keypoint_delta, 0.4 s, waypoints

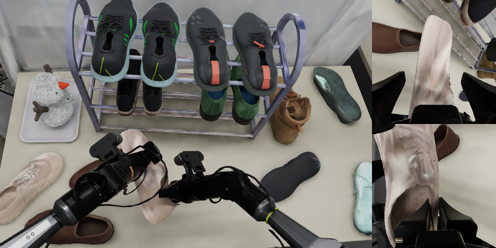R 25 846 206, -61 78 11, 78 58 25, 13. L -58 798 271, 21 85 48, 77 -45 46, 99. Camera 1046, 8 90 44, 100 -9 0

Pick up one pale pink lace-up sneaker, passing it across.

R500500500511508503490493496 L506522509503499500498503494
